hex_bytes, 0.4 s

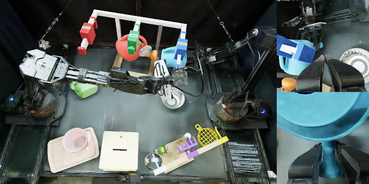R 256 792 556, -91 41 -4, 5 20 98, 20. L 169 595 376, 72 50 48, 21 51 -84, 0. Camera 840, 2 89 45, 100 -2 0

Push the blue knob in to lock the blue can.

8077FA804800800800FFC802802803800800800FFF
